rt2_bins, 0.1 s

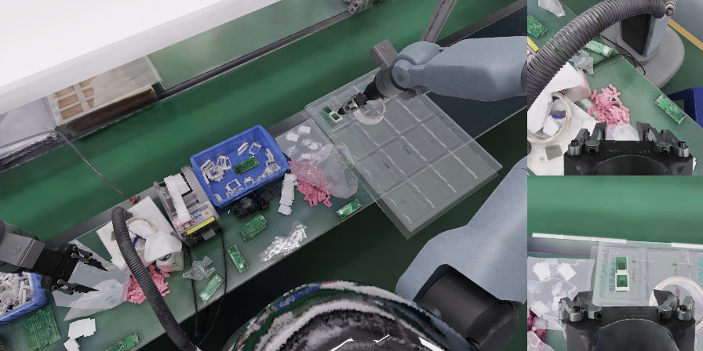R 496 -525 127, 42 4 -91, 9 -100 0, 84. L 382 271 167, -27 -24 -93, -70 71 1, 42. Camera 98 17 918, 38 -23 -90, -52 -86 0

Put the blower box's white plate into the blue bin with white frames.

0 128 128 128 128 128 128 47 139 119 121 125 128 116 152
